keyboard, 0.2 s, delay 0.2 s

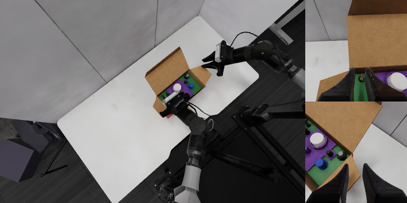R 248 658 314, -70 71 10, 13 -1 99, 22. L 63 667 155, -47 60 65, 80 -1 60, 16. Camera 948, 1 98 20, 100 -1 0

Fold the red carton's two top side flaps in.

R> d8 f12 w1 e1 l1 x22 L> a14 f2 s17 k2 e2 l1 x1
